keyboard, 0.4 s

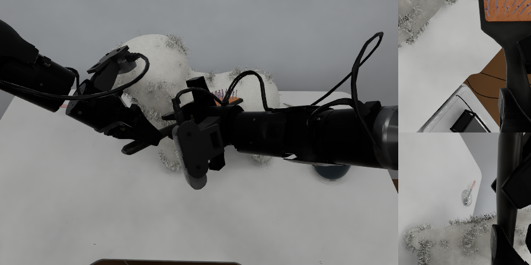R -48 365 301, -77 49 41, -23 -82 53, 26. L -85 363 279, 68 73 1, 61 -56 -56, 23. Camera 708, -1 79 62, 100 1 0

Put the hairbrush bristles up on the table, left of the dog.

R> z26 L> a1 x23
